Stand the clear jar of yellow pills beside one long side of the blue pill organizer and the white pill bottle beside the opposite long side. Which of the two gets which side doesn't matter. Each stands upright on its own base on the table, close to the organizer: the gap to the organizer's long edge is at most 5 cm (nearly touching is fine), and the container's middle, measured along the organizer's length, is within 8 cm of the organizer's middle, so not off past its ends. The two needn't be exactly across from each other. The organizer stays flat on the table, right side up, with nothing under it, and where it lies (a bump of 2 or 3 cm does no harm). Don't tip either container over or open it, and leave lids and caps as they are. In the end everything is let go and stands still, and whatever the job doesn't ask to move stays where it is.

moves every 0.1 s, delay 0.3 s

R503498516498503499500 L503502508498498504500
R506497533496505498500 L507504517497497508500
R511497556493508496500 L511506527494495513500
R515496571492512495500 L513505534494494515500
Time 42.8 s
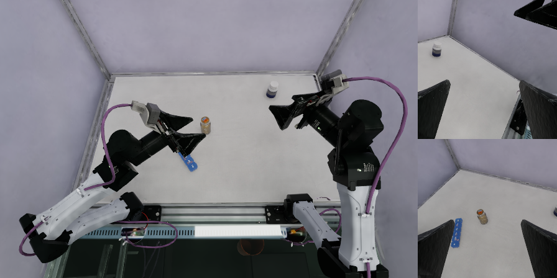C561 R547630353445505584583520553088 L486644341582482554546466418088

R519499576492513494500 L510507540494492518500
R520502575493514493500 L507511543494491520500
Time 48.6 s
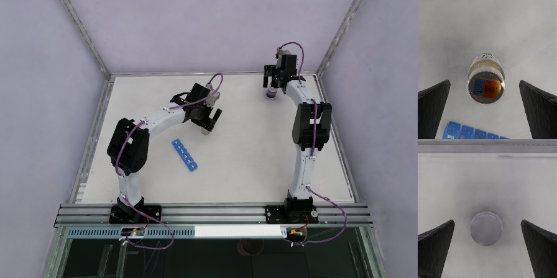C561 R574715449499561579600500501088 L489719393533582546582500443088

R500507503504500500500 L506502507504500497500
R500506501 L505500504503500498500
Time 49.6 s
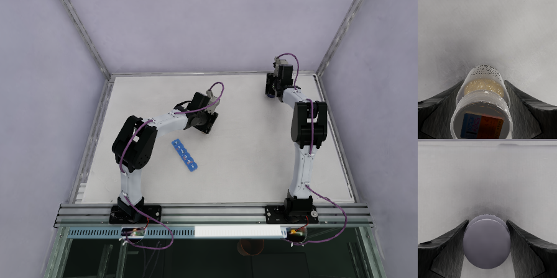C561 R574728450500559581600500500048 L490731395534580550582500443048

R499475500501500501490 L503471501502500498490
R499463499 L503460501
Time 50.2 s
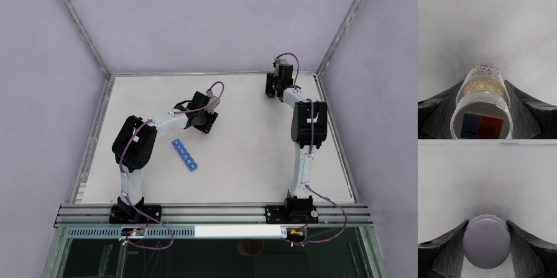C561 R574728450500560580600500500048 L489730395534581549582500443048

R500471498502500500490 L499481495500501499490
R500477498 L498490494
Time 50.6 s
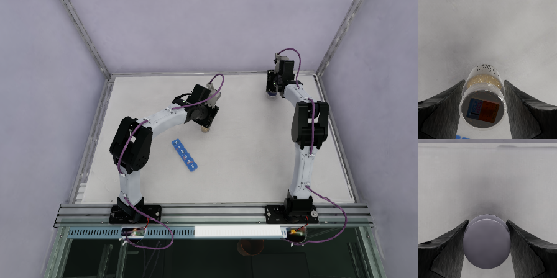C561 R574724449500562578600500500048 L490722396534580550582500443043

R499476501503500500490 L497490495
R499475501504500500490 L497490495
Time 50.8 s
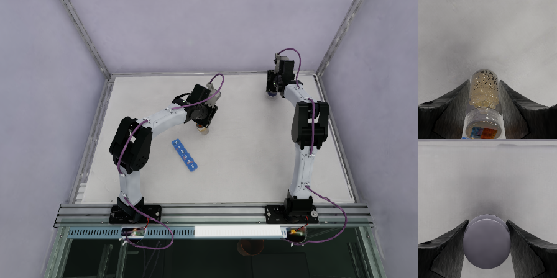C561 R574724449500563578600500500048 L490721396534580550582500443036

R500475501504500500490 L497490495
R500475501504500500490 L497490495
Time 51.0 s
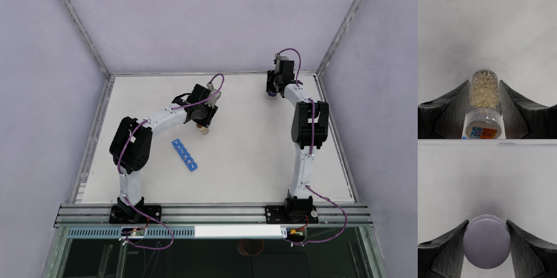C561 R574724449500563578600500500048 L490721396534580550582500443036

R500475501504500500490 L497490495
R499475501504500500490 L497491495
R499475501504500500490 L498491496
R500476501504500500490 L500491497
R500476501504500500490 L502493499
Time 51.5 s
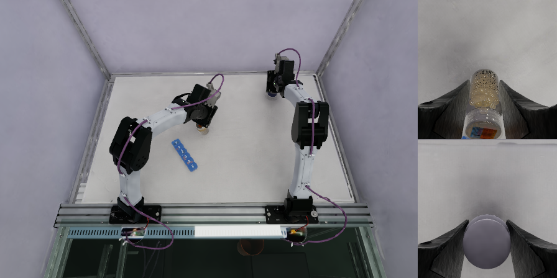C561 R574724449500563578600500500048 L490721396534580549582501443036

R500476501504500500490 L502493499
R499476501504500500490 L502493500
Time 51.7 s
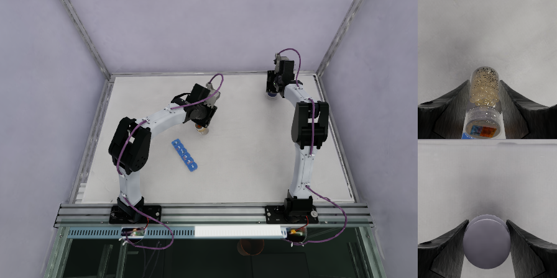C561 R574724449500563578600500500048 L489721395533581549582501443036

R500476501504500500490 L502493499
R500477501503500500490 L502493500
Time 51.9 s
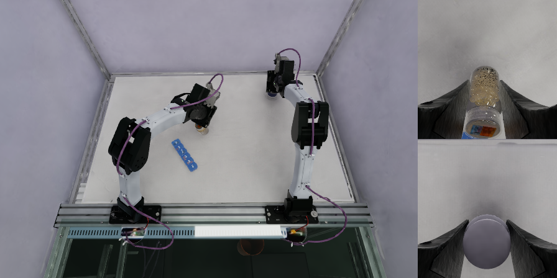C561 R574724449500563578600500500048 L489721395533581548582501443036

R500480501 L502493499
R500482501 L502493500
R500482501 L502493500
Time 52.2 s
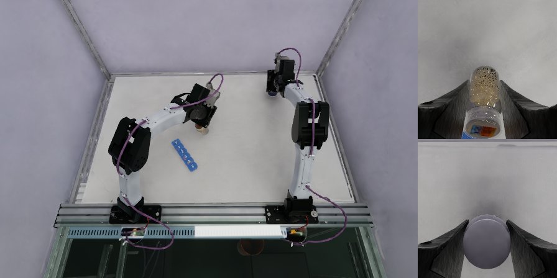C561 R574723449500562578600500500048 L489721395533581548582501443036

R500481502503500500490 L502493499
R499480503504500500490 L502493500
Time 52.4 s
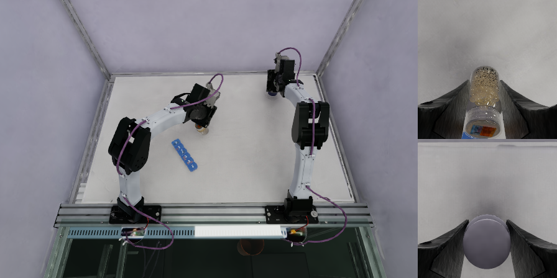C561 R574723448500563578600500500048 L489721395533581548582501443036

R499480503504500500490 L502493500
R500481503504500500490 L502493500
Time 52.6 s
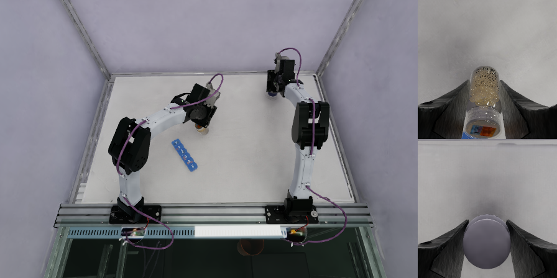C561 R574723448500563578600500500048 L489721395533581548582501443036

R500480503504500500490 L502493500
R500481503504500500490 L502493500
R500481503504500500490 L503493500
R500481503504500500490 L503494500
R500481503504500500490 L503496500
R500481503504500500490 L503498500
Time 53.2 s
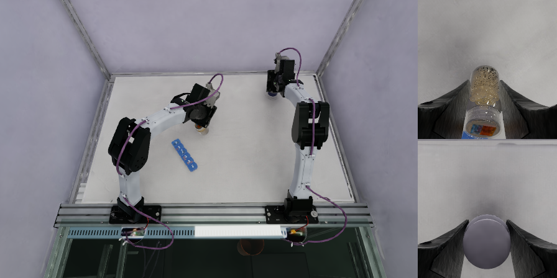C561 R574723448500563578600500500048 L489720395533581548582501443036

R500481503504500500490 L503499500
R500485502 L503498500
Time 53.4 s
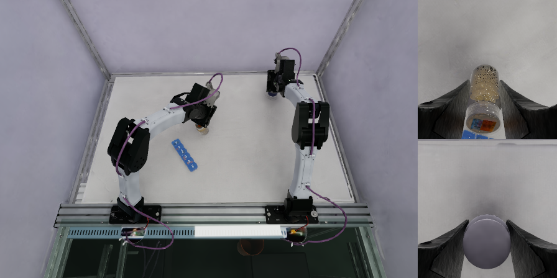C561 R574723448500563578600500500048 L489720395533581549582501443036

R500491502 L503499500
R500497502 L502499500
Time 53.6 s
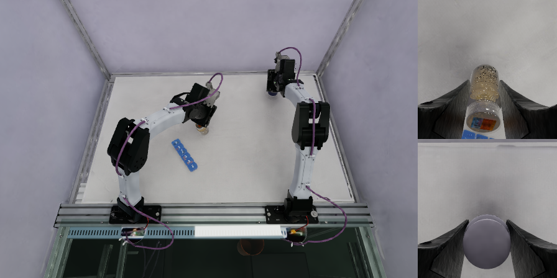C561 R574721448500562578600500500048 L489719395533581549582501443036

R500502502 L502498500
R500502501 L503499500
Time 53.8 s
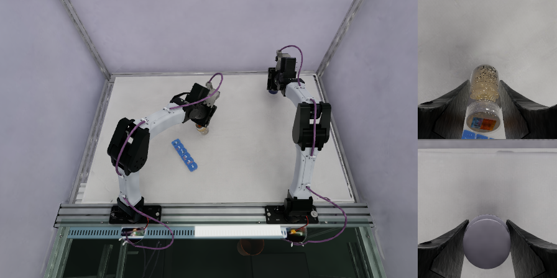C561 R574718448500561579600500500048 L489719395533581549582501443036

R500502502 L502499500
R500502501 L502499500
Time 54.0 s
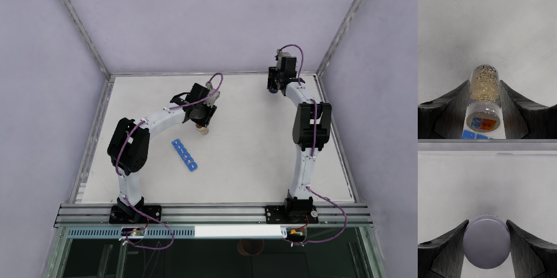C561 R574717449500560580600500500048 L489719395533581549582501443036

R500502501 L502499500
R500503501 L502499500
R500502501 L503499500
R500502501 L502503502499500500500
R500503501 L502508503499500501500
R500503501 L504508506
R500502501 L506509509
R499502502 L508509511
R500502501 L508512512
R500502501 L507517510497500502504
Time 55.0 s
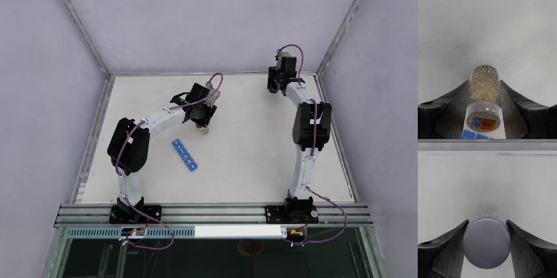C561 R574717449500560580600500500048 L489719395534580549582501443036

R500503501 L505519507496500503500
R500502501 L504518505496500503509
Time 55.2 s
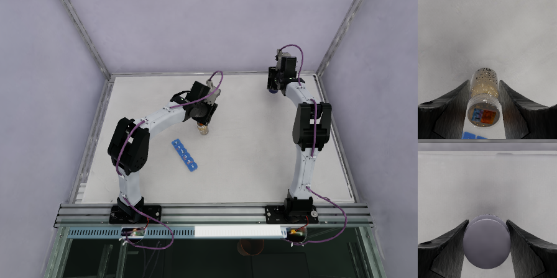C561 R574717449500560580600500500048 L490717397535579551582501443036

R500503501 L502518503496500503506
R500503501 L502517502497500502540
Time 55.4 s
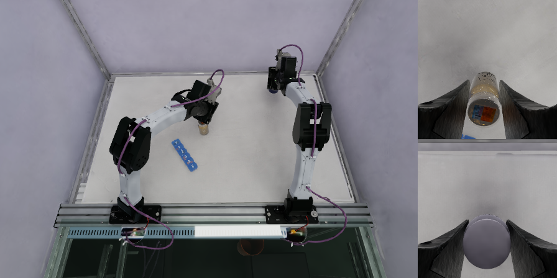C561 R574717449500560580600500500048 L491717398535579551582501443038

R500502501 L501517502497500502540
R500502501 L502517502497500502533
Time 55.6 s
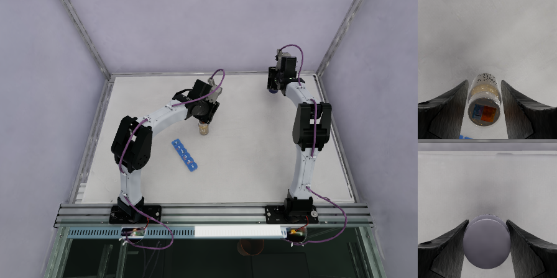C561 R574717449500560580600500500048 L492718399535579550582501443043

R500502502 L502517502497500502508
R500502501 L502517502497500502500
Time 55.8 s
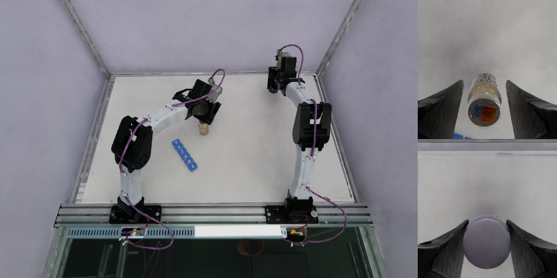C561 R574717449500560580600500500048 L492718399534579550582501443054

R500502501 L502516502497500502500
R500502501 L502517502497500502500
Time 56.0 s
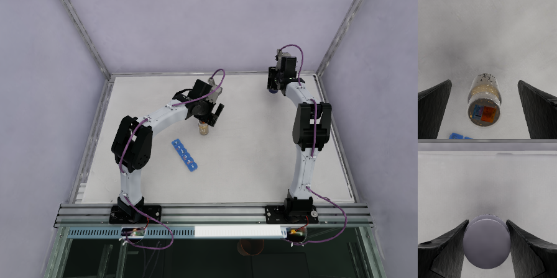C561 R574717449500560580600500500048 L492718399534579550582501443086

R500503501 L501515501497500502500
R500503501 L501507501
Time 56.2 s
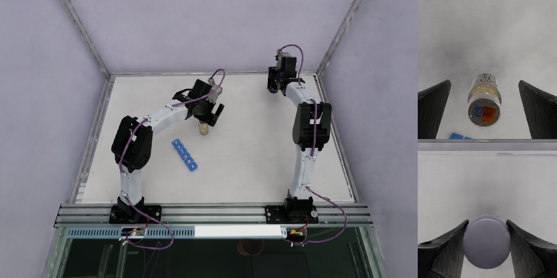C561 R574717449500560580600500500048 L492718399534579550582501443087

R500502501 L501501501500500500500
R500502502 L501501501
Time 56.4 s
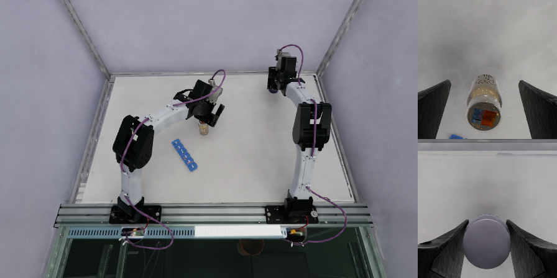C561 R574717449500560580600500500048 L492719399534580549582501443087

R500502502 L501502501
R500502501 L501502501
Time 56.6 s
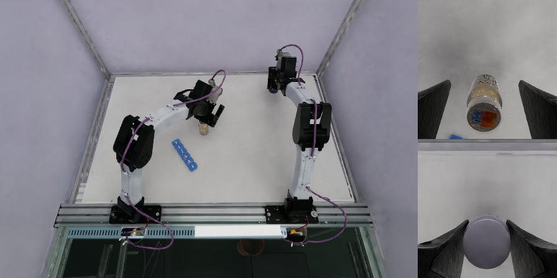C561 R574717449500560580600500500048 L492720399534580549582501443087

R499502501 L501503501
R499502501 L501503501
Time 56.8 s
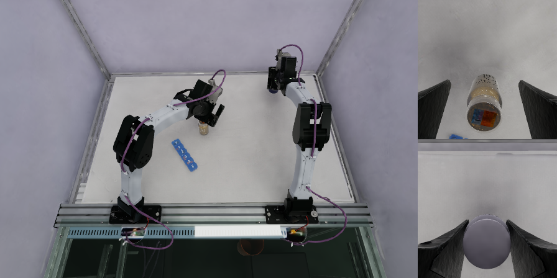C561 R574717449500560580600500500048 L492719399534580549582501443087

R500502501 L501503501
R500503501 L501502501
R500502502 L501502501
R500503501 L501502501
R500502501 L501502501
R500503501 L501502501
R500502502 L501502501
R500502502 L501502501
R500503501 L494504492
R500502501 L486506484501500499500
R500503501 L484510481
R500502501 L486505483
R500502501 L495504497504500497500
R500502501 L500513503504500497500
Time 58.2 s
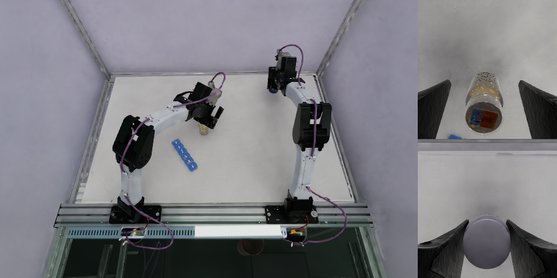C561 R574717449500560580600500500048 L491722398533581548582501443087

R501502502 L499518502503500497500
R501503502 L499520501
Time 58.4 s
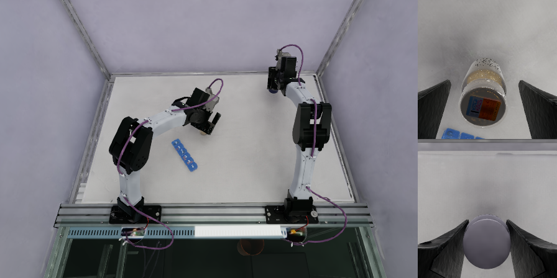C561 R574717449500560580600500500048 L487726393532583546582500443087

R500502501 L499518501
R500503501 L499514502
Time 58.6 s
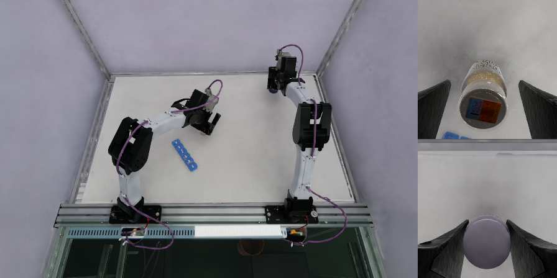C561 R574717449500560580600500500048 L488727393533581548582500443087

R500502501 L499512502
R500502501 L498512500
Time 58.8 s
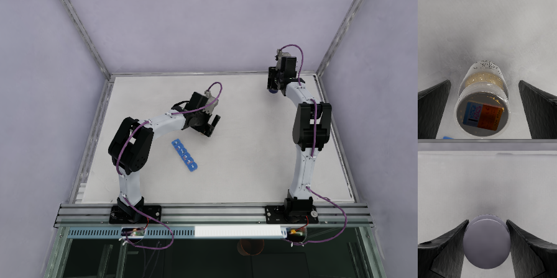C561 R574717449500560580600500500048 L487730393534581548582500443087

R500502501 L497512499499500501460
R500502502 L496512498498500501460
